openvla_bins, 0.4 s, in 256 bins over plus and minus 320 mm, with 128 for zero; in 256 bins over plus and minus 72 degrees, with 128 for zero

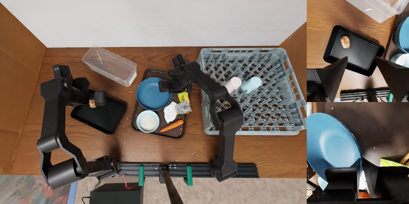R 97 -55 821, -31 35 88, 94 -2 33, 2. L -288 -2 686, 9 15 98, 100 -4 -8, 69. Camera 798, -2 -35 -94

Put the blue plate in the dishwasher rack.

142 123 98 128 135 147 0 128 128 128 128 128 128 205
